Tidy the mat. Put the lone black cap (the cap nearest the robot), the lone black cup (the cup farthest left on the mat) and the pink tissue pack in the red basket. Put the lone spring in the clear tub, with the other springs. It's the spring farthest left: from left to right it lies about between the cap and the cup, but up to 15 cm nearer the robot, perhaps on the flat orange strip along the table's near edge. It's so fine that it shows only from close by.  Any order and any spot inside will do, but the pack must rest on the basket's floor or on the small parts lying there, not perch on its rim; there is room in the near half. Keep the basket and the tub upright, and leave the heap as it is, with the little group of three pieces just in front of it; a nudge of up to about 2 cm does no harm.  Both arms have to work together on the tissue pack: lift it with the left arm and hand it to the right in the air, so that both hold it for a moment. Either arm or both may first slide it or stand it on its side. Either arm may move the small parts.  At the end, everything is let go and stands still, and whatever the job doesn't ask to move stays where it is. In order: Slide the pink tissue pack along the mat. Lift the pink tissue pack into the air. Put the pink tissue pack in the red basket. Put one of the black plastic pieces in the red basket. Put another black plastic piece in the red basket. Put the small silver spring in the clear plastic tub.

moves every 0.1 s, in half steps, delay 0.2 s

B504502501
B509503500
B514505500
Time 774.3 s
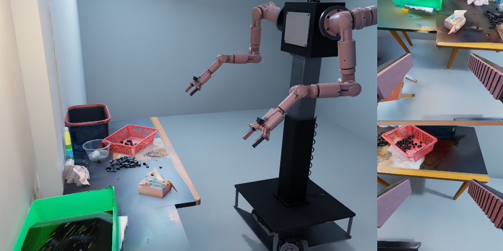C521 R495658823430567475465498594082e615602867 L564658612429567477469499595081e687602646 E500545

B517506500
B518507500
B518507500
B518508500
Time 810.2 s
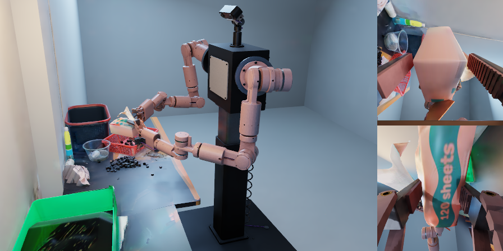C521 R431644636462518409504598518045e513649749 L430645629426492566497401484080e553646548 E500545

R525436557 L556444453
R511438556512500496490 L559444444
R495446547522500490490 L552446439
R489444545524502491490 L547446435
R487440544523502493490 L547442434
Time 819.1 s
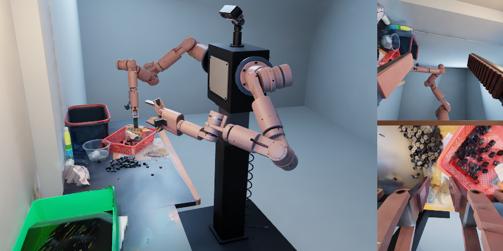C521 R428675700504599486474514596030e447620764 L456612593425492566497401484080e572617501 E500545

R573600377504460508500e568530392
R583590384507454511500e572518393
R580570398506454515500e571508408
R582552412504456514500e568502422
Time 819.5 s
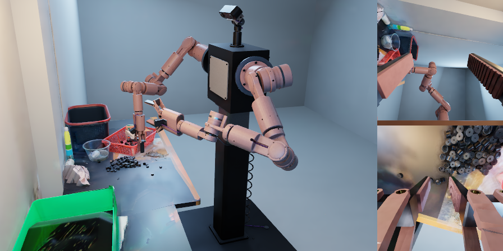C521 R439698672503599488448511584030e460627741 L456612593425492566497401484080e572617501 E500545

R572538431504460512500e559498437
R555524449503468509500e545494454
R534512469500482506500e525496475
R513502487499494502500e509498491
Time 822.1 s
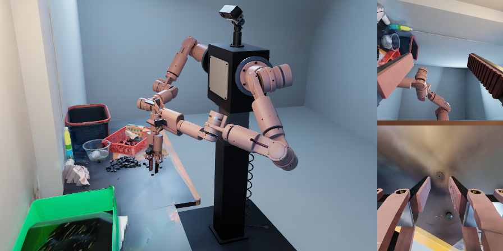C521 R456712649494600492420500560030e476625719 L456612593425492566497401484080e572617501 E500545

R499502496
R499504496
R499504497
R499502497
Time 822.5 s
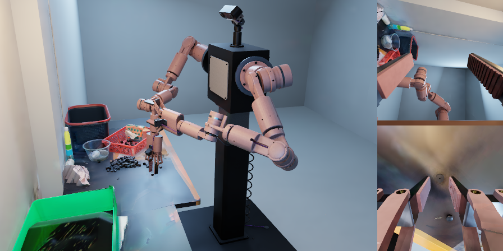C521 R455713649494600492420500560030e476624718 L456612593425492566497401484080e572617501 E500545

R499502497
R499504497
R499504496
R499504497
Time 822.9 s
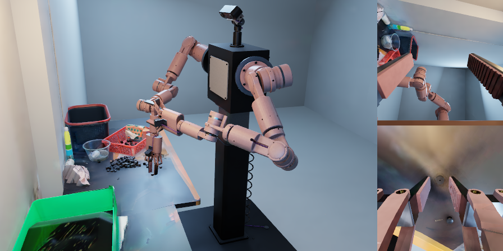C521 R455713648494600492420500560030e476624717 L456612593425492566497401484080e572617501 E500545

R500504500
hold
R500502500
R500504500
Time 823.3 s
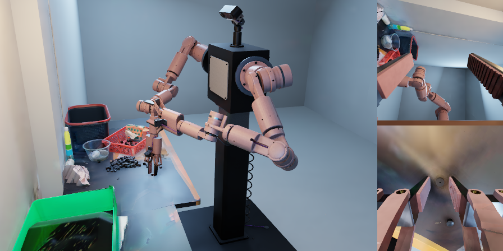C521 R455714648494600492420500560030e476623716 L456612593425492566497401484080e572617501 E500545

hold
R500502500
R500504500
R502504501
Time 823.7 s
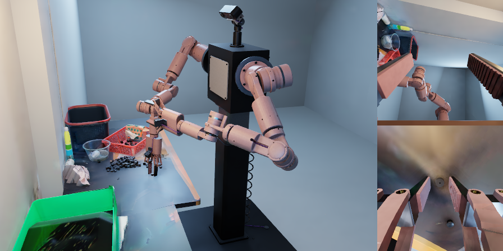C521 R455715648494600492420500560030e476623716 L456612593425492566497401484080e572617501 E500545

R500500500
R500500500
hold
hold
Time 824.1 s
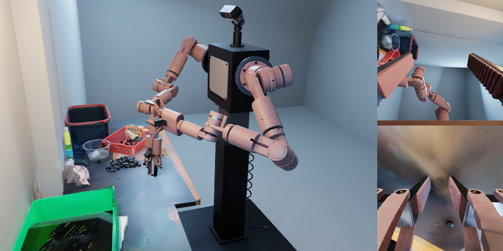C521 R454715647494599492419500559030e476623716 L456612593425492566497401484080e572617501 E500545

R500498500
R500496500
R500496500500500500478
R500498500500500500478
R500500500500500500488
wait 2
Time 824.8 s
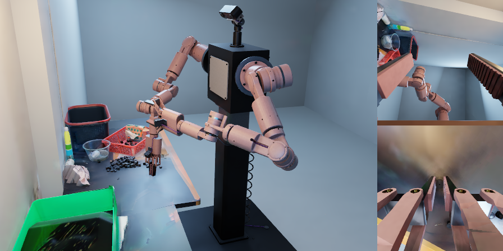C521 R454715647494599491419500559012e476623716 L456612593425492566497401484080e572617501 E500545

hold
R500484500500500500505
R500472500
R492440510497504501500
R484412528497508501500
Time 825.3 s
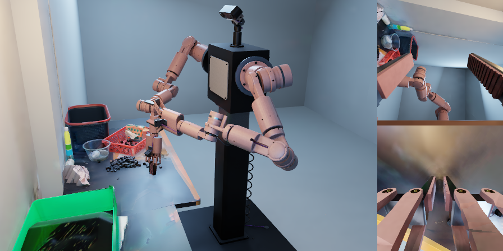C521 R455713647494599491419501559012e475623717 L456612593425492566497401484080e572617501 E500545

R473414544499508502500
R465418554499508504500
R461424561497508503500
R459430566497508501500
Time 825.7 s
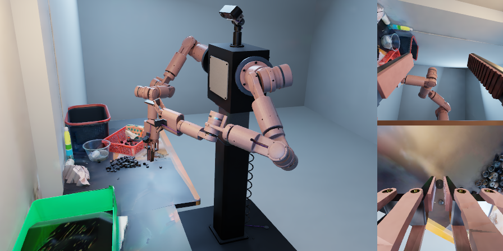C521 R450693656492599491423500564012e469625724 L456612593425492566497401484080e572617501 E500545

R456434570499510504500
R458434570497510503500
R474464540
R491492509
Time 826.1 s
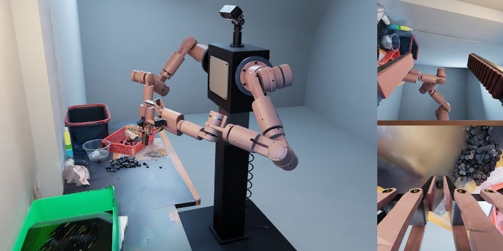C521 R443680669491599490427500568012e462625732 L456612593425492566497401484080e572617501 E500545

hold
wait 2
R494508513501500498500e499504510
R470528545498504493500e494518542
R443552589497512491500e492532586
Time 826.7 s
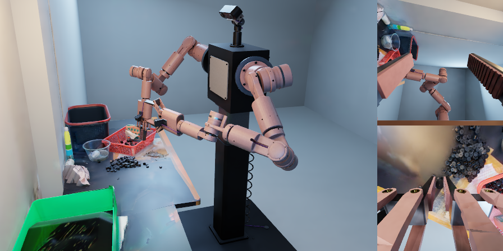C521 R441677673491599490428501569012e459627740 L456612593425492566497401484080e572617501 E500545

R423562630496514492500e497536617
R407560665496514499500e502532640
R407546678500514506500e509520644
R414528676505510510500e511504630
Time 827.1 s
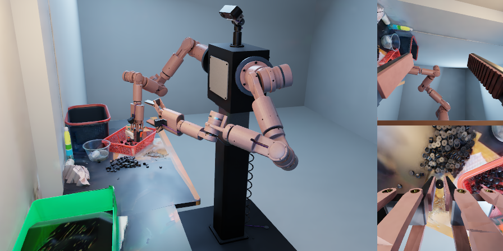C521 R427688693495599486433507574012e459631755 L456612593425492566497401484080e572617501 E500545

R435512645505506510500e511494605
R461502590504504508500e510494565
R485502537e504498525
R497500508
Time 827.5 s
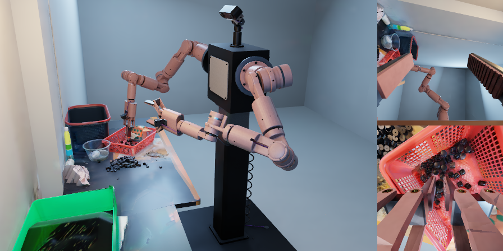C521 R411693726488599489438501578012e460633779 L456612593425492566497401484080e572617501 E500545

hold
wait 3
R499512497
R495522496
R497526497
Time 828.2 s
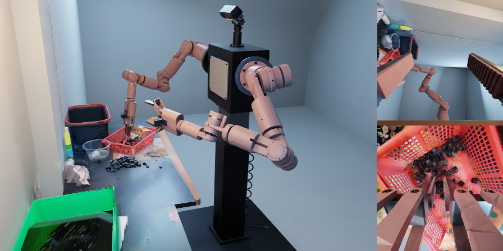C521 R410693728487599489438501579012e461633782 L455612593425492566497401484080e572617501 E500545

R497526495
R497526495
R497526497
R499526497
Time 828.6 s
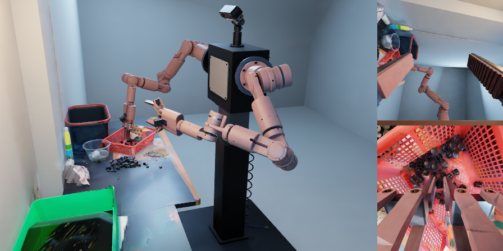C521 R409698727486598489438500579012e463634781 L455612593425492566497401484080e572617501 E500545

R499526497500498500500
R497526497
R497526497
R500516500500500500519
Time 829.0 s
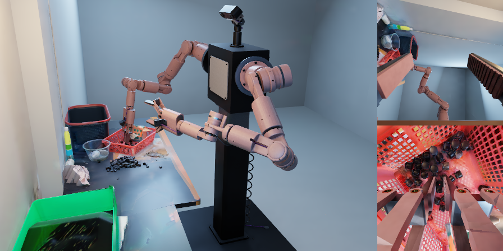C521 R408704727486598489438500578012e464635780 L455612593425492566497401484080e572617501 E500545

R500504500500500500519
R500500500500500500513
hold
hold
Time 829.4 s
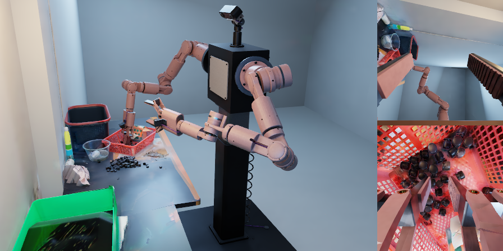C521 R408707727487598489438500578029e465636780 L455612593425492566497401484080e572617501 E500545

hold
hold
R507454504
R513408511
R518400491500516500500
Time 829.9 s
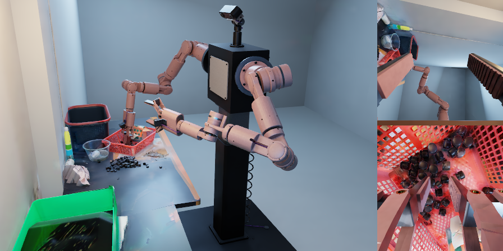C521 R409706727487599489437501578030e464636779 L455612593425492566497401484080e572617501 E500545

R523404474500532500500
R532414454500534500500
R542422444500534500500
R547428440498532499500
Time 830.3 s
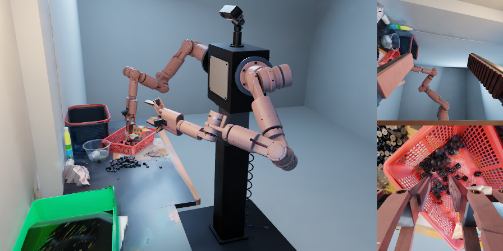C521 R414686725487599492451500587030e460633776 L455612593425492566497401484080e572617501 E500545

R550432437498532499500
R528462461498518499500
R505490485
hold
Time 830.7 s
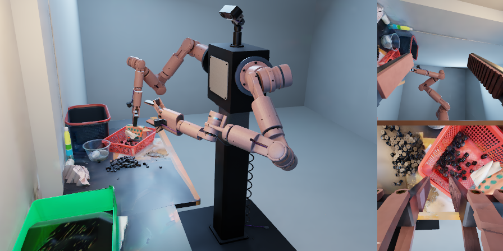C521 R424670711486599495474501597030e457631760 L455612593425492566497401484080e572617501 E500545

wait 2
R504504495500502500500e501500496
R510516482499510496500e509506486
R518534464498520493500e520512473
R530548447497526491500e529516463
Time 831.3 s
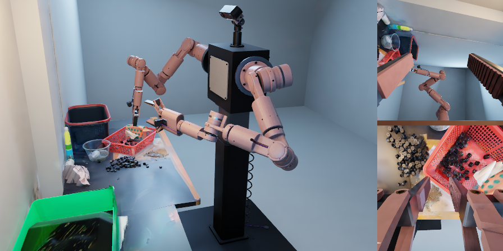C521 R424671711486599495476501597030e457631757 L456612593425492566497401484080e572617501 E500545

R545562435498532487500e539518452
R555570430500536487500e546518446
R568574422503536491500e554516440
R575574420505534491500e557510437
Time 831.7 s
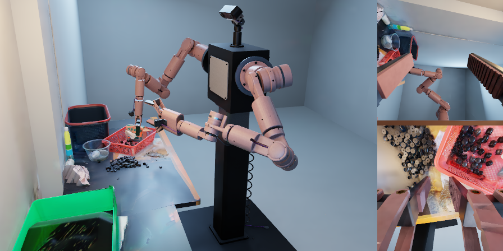C521 R433685697493600496503504600030e465635747 L456612593425492566497401484080e572617501 E500545

R583570422506532496500e558506439
R584562425506530500500e559502442
R585552427504524501500e561498442
R581542434503520503500e557494449
